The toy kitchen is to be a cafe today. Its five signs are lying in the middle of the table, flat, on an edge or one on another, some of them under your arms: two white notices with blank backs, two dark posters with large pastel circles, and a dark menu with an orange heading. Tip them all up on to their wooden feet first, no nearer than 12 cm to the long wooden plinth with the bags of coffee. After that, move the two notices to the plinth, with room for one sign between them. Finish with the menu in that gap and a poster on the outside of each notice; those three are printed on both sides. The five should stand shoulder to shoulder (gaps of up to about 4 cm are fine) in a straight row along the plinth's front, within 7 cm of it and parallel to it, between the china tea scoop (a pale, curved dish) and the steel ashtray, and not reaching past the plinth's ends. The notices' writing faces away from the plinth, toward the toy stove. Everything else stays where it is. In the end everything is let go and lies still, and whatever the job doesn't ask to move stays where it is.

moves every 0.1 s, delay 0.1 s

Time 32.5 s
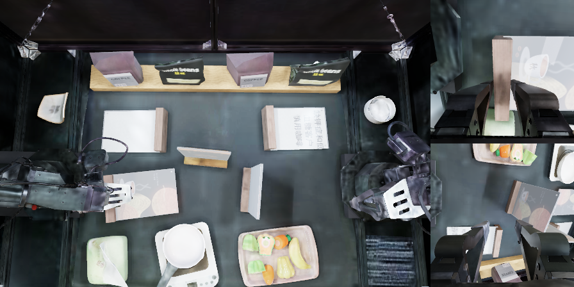C582 R574649241458591495411458483033 L427702241486599499402486488022

hold
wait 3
L500497502499499495490
L499494503498499491490
L503495506496501482490
L508498507495502475490
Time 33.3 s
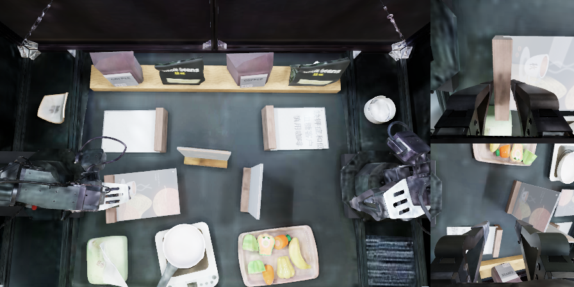C582 R574649241458591495411458483033 L429700241496600497401495489022

L524500506497507471490
L537502504499511471490
L545505505502510472490
L547508508503507474490
L546509511504503476490
